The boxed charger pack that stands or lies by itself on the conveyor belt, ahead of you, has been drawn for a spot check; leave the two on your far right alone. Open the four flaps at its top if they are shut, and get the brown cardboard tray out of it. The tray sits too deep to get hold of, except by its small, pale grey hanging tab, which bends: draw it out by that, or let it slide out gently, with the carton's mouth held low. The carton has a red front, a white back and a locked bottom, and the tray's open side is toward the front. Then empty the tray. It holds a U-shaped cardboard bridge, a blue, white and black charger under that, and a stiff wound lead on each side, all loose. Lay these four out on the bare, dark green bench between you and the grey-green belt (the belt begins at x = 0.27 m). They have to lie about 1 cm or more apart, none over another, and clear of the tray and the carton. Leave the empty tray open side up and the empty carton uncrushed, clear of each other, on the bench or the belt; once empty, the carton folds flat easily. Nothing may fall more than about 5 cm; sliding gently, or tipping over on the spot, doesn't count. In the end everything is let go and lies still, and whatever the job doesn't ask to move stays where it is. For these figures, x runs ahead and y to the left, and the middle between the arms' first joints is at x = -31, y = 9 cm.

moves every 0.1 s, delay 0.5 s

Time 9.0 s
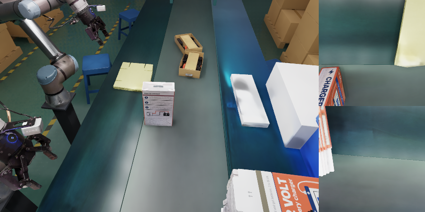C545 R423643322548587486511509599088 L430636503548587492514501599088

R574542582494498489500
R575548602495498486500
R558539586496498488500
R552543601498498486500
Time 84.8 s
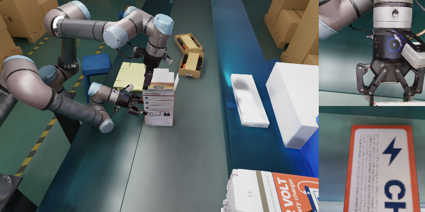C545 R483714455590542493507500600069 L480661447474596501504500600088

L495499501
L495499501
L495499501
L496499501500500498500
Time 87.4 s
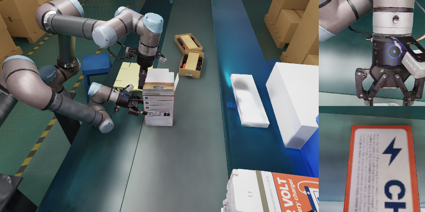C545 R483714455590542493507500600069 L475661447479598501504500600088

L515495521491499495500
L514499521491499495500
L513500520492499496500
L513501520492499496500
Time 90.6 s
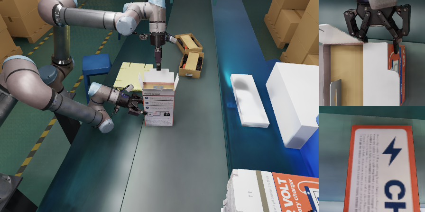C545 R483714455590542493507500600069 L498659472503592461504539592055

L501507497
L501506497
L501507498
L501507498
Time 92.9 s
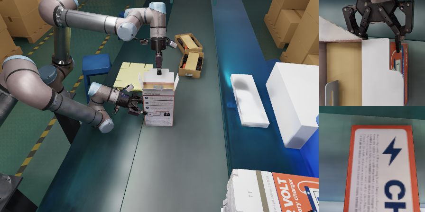C545 R483714455590542493507500600069 L498664470503592460504540592055

L499493495500501503500
L498490492500502504500
L498488490500502505500
L498490491500502504460
L499493494500501503460
L499496496500501501460
L500498498
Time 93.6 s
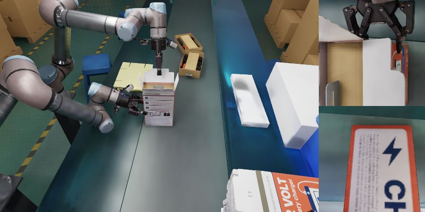C545 R483714455590542493507500600069 L498663469501592460503540592055

L500498499500500500460
L500499500500500500472
L500499500500500500485
L500499500500500500485
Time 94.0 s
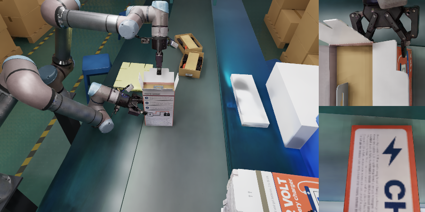C545 R483714455590542493507500600069 L498661467498592460503540591042

L500500500500500500495
hold
hold
hold
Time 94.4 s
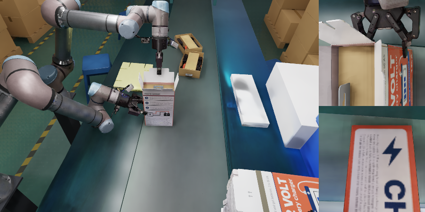C545 R483714455590542493507500600069 L498661467498592460504540591005

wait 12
R500501499500500501519
R500501499500500501519
R500501499500500501519
R500501499500500501519
R500501499500500500519
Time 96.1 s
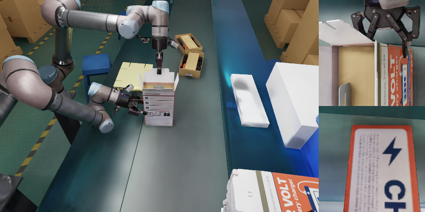C545 R483714455590542493507500600069 L498661467498592460504540591003

R501498499500500499506
R501498498
R501498498
hold
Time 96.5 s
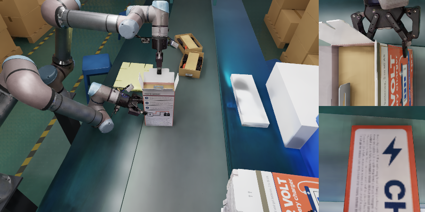C545 R483714455590543493507500600082 L498661467498592460504540591003

hold
hold
hold
hold
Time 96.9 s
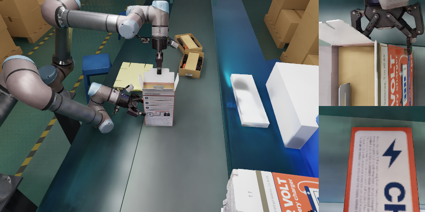C545 R483714455590543493507500600088 L498661467498592460504540591003

R483490502
R466479503
R450468505
R439459506
R450467505
R464476504
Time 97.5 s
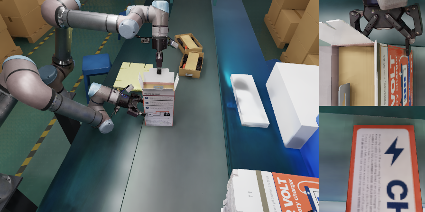C545 R483714454590543493507500600088 L498661467498592460504540591003

R479485502
R489491502
R495495501
R498497501
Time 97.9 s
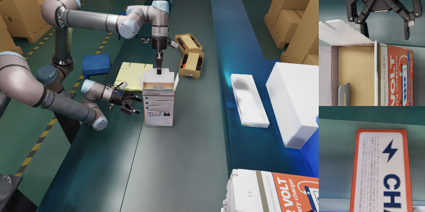C545 R472707455590543493507501600088 L498661467498592460504540591003

hold
hold
hold
hold
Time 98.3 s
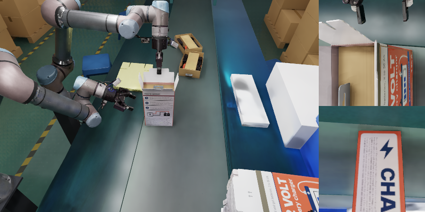C545 R466703456590543493507500600088 L498661467498592460504540591003

hold
hold
hold
hold
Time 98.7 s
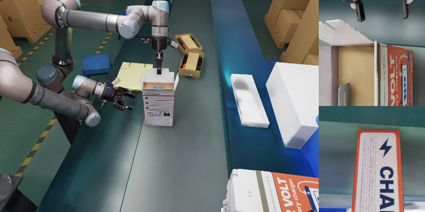C545 R466703456590542493507500600088 L498661467498592460504540591003

hold
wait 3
R501498494499500501500
R506496477498499503500
R512494451496498507500
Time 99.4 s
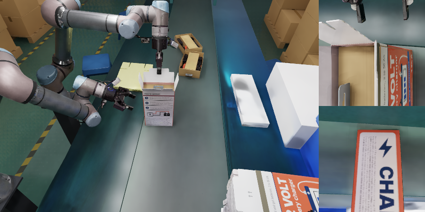C545 R467703456590543493507500600088 L498661467498592460504540591003

R516490420494497511500
R514489390493496515500
R506489365493494517500
R500492389495495514500
R486494381496494515500
R470496377498493515500
R471498403499494512500
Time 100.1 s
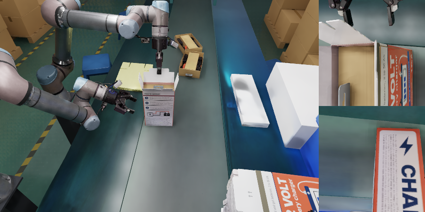C545 R470702443587548493505504600088 L498661467498592460504540591003

R457500399501493512500
R444502404503493512500
R432504407504492511500
R425505416506492509500
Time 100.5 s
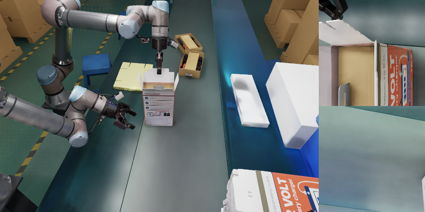C545 R469700413581559495500509600088 L498661467498592460504540591003

R426506432507493506500
R435506450507494504500
R450505468505496502500
R467504482504498501500
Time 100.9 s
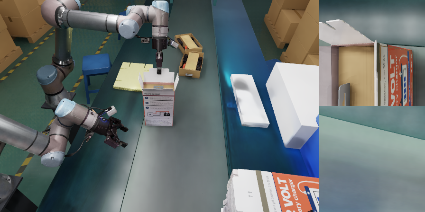C545 R458700388574567500493508599088 L498661467498592460504540591003

R481502491
R490502496
R495501498
R497501499
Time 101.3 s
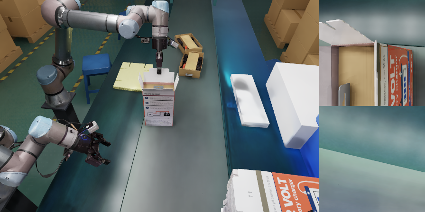C545 R441701372570571508487502599088 L498661467498592460504540591003

R498500500
hold
hold
hold
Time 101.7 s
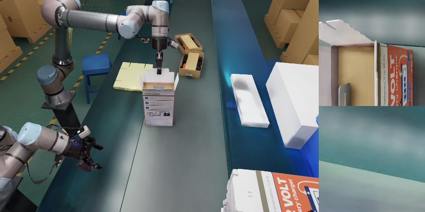C545 R437702370570571509486500599088 L498661467498592460504540591003

hold
hold
L500498495504500500497
L499497489507500500497
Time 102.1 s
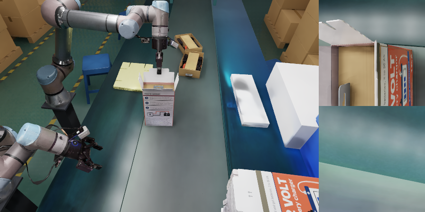C545 R436702370570571510486500599088 L498661467498592460504540591003

L499496486509500500497
L499495483511500500497
L500494481513500500497
L500494482512500500497
L500494481513500499497
L500493480513500499497
L500494481513500499497
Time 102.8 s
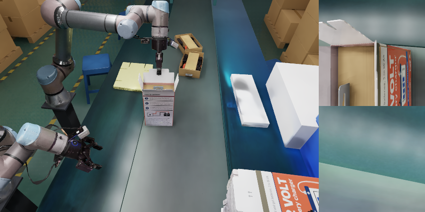C545 R436702370570571510486500599088 L497660465498594465504535594003

L501494480513501499497
L502494479513502499497
L503494478513502499497
L503495482510502499497
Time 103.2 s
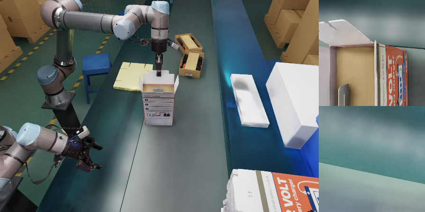C545 R436702370570571510486500599088 L497659460498597475504525597003

L503495482511502499497
L503495481511502499497
L504495480512502499497
L503496483510502499497
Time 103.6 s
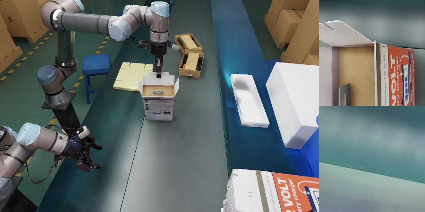C545 R436702370570571510486500599088 L497658455499599486505515599003

L505496483510503499497
L506495482511504499497
L508495481512505499497
L507495484510505499497
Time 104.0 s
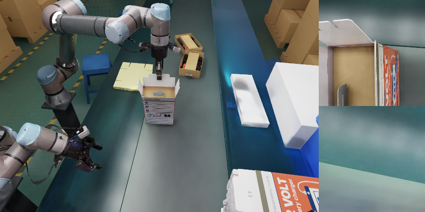C545 R436702370570571510486500599088 L498657451499600495507505600003

L509495485510507498497
L511495486510509498497
L514495485511510497497
L513495487510510497497
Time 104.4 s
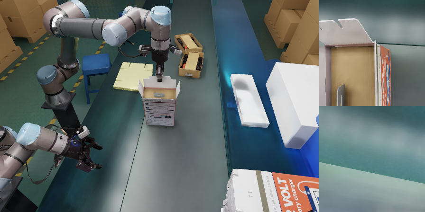C545 R436702370570571510486500599088 L499656446500600503509497600003

L515495487511511497497
L516495487511511497497
L518495486511512497497
L516495488510511497497
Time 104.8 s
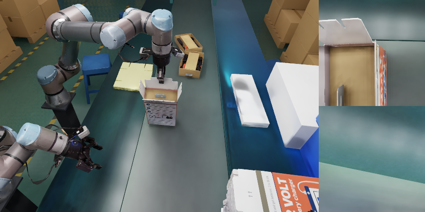C545 R436702370570571510486500599088 L501655443502599512515488598003

L517496488510512497497
L517496488510513497497
L519496487510514496497
L516497489508512497497
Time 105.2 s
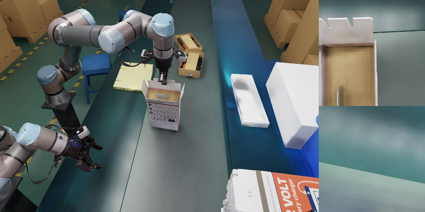C545 R436702370570571510486500599088 L504654439506598520523479595003

L518498489508513496497
L519498490508514496497
L520499489508515495497
L518499491507513496497
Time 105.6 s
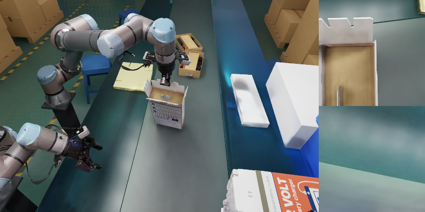C545 R436702370570571510486500599088 L508654436510596527532471590003

L519499491507513495497
L520500491506514495497
L522500490506515495497
L519501492506514496497
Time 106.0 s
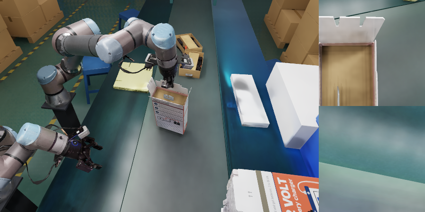C545 R436702370570571510486500599088 L512653434516593532541464584003

L519501491506514495497
L520502491506515495497
L521502490506516495497
L518500492505514495497
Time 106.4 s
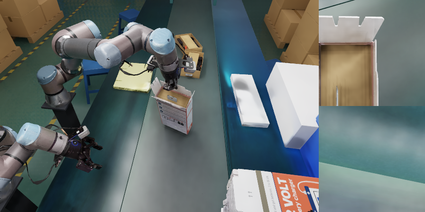C545 R436702370570571510486500599088 L517653431524591535548458577003

L519498492505514495497
L519498492505514495497
L521498491505515494497
L518498492505513495497
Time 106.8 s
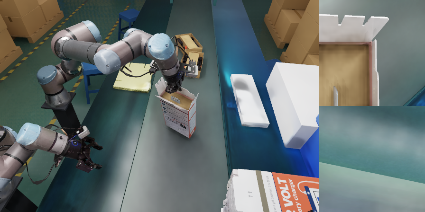C545 R436702370570571510486500599088 L522655429531588536556453568003

L519498492504514495497
L519498492504515495497
L521498491504516495497
L519498492504514495497
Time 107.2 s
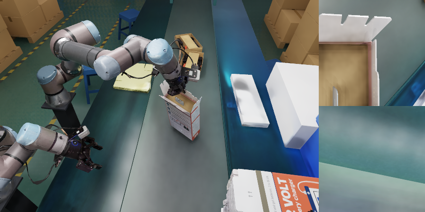C545 R436702370570571510486500599088 L526655427538585535562448559003

L519498491503515495497
L520498491503515495497
L521498490503516495497
L519498491502514495497
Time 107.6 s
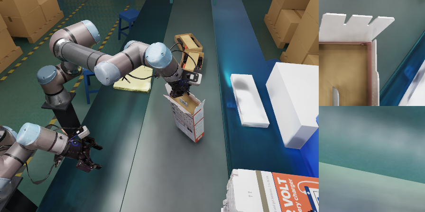C545 R436702370570571510486500599088 L531656425546583533566444549003

L520498492502515495497
L520499492502515495497
L521500492501515496497
L520500491501515496497
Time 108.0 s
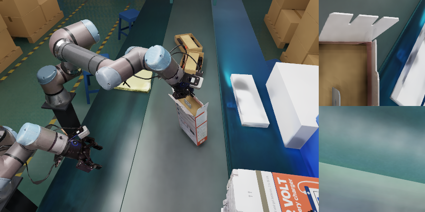C545 R436702370570571510486500599088 L535657422552580529570440539003

L519500492501514496497
L518502492501513497497
L517503493501512497497
L515502494501511497497
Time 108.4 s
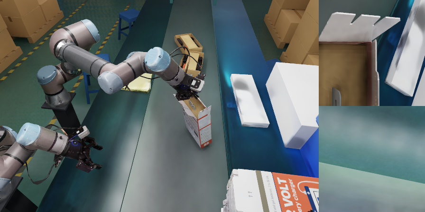C545 R436702370570571510486500599088 L540657419558578523572437529003

L514502494501510497497
L513501495501509497497
L511501496500507498497
L510501496500506498497
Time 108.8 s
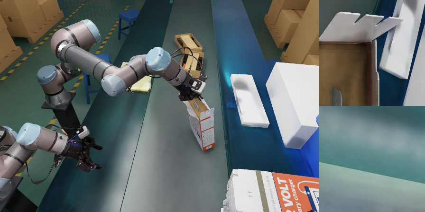C545 R436702370570571510486500599088 L544657417563576517573435520003

L509501497500506498497
L508500497500506498497
L508500497500505499497
L507500498500505499497
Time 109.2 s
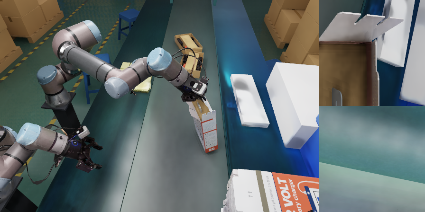C545 R436702370570571510486500599088 L547658416566575512573433513003

L507500498500504499497
L507499498500504499497
L506498498500503498497
L506499498500503499497
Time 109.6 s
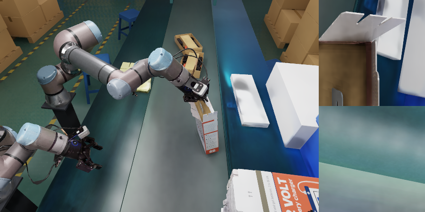C545 R436702370570571510486500599088 L549658415567574508573432510003

L505498498500503498497
L505499499500503499497
L505498499500503499497
L505499499500503499497
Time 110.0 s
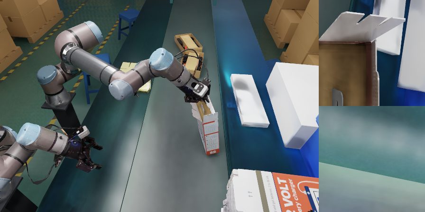C545 R436702370570571510486500599088 L550659414567574506573432507003

L505499499500503499497
L505498499500503498497
L505498499500503498497
L505498499500503499497
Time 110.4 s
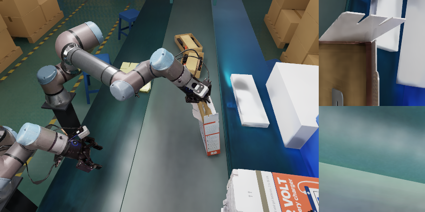C545 R436702370570571510486500599088 L551659413568573505573432505003

L504499499
L504500500
L503498500
L502497500
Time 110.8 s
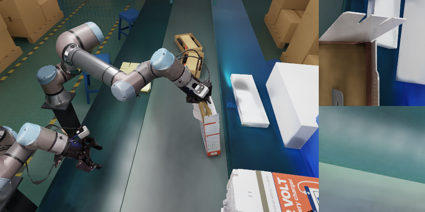C545 R436702370570571510486500599088 L552659413569573503573431503003

L502498501
L501498501
L501498501
hold
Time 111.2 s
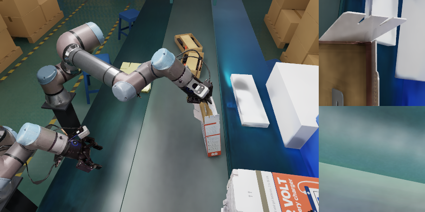C545 R436702370570571510486500599088 L553660412569573502573431502003

hold
hold
hold
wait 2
L495503500
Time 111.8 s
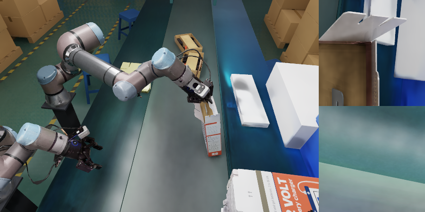C545 R436702370570571510486500599088 L553659413569572501572431502003

L489506499
L484507499
L479503498
L476502498
L481502498
L480502498
L479502498500500501497
L477502498
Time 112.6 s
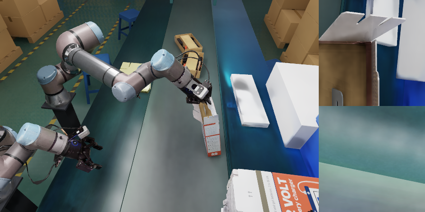C545 R436702370570571510486500599088 L551661413569573502573431501003

L475502498500500502497
L474502498
L475502498500500503497
L475503498
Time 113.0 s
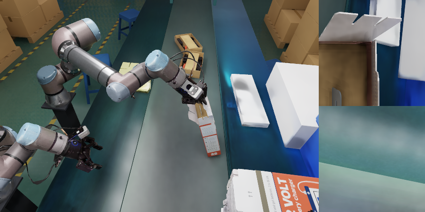C545 R436702370570571510486500599088 L546661413569572502572431502003

L474503498
L474504498500500503497
L474504498
L474504498499500503497
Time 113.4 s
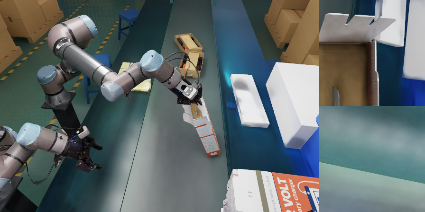C545 R436702370570571510486500599088 L541662413568573502573432502003

L473504498
L477503498
L477504498499501502497
L477504498
